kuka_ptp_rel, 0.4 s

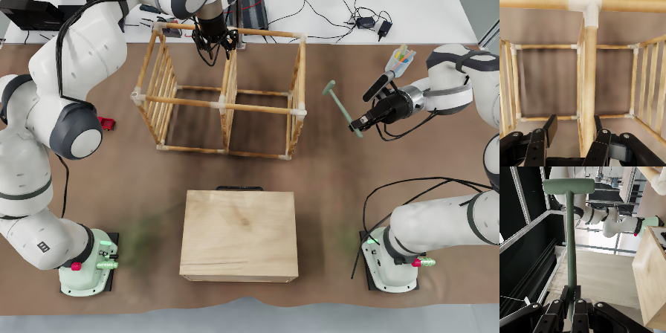R joints 2 -12 -12 -148 65 59 -57, 247 -314 439, -48 86 15, 4 19 -98, 12. L joints -41 29 2 -65 -5 97 -33, 549 61 383, 1 -10 -99, -9 -99 10, 51. Camera -205 -8 1160, 42 -2 -91, -2 -100 2

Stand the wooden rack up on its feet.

R: GRIP(0.1)
L: PTP_REL {A1 -0.23, A2 0.01, A3 0.33, A4 0.09, A5 -0.21, A6 -0.08, A7 0.07}
L: GRIP(51.2)
